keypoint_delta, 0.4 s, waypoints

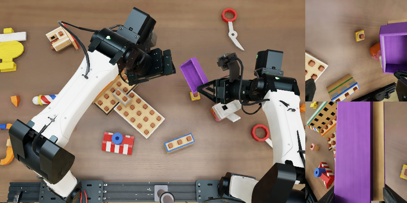R 163 722 266, -75 60 28, 66 62 42, 42. L 25 680 292, 50 86 8, 86 -51 6, 86. Camera 896, 1 96 29, 100 -1 0

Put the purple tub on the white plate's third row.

R487493481503487519477475499 L522485495525461505541494482
